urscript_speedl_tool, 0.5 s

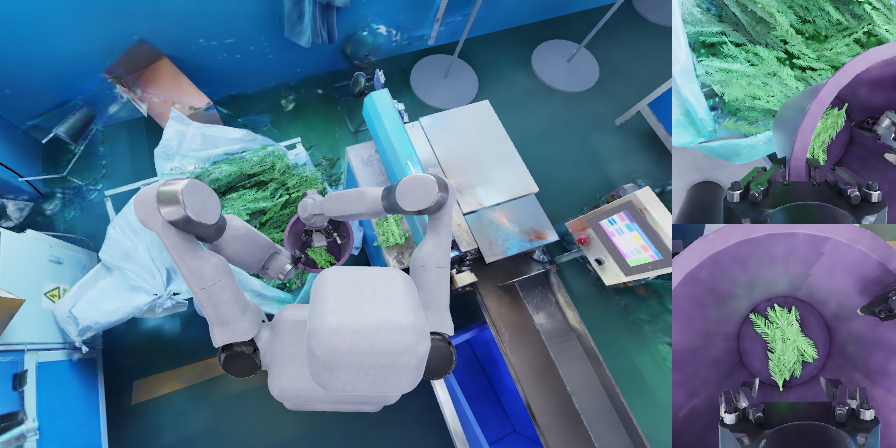R -54 1185 346, -1 100 0, -97 -1 -22, 70. L -115 1167 247, 17 97 20, 57 -26 78, 18. Camera 1898, 1 95 33, 100 -1 0

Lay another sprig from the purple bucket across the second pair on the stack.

speedl(in_tool([-0.011, 0.000, 0.115, 0.01, 0.00, -0.01]), a=5) # right
rq_move(51) # right
speedl(in_tool([0.000, 0.000, 0.000, 0.00, 0.00, 0.00]), a=5) # left
rq_move(255) # left
